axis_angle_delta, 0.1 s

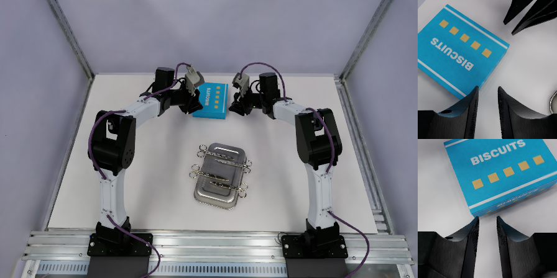R 525 -63 74, 42 80 -44, 89 -47 0, 22. L 503 69 115, 44 -76 -48, -86 -51 3, 23. Camera -180 18 965, 52 1 -85, 1 -100 -1

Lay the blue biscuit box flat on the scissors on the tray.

right rotation: 0.33 -0.94 0.02 0.1
left position: 4.6 1.6 0.2; rotation: -0.32 -0.29 0.90 7.2; gripper: 2.2
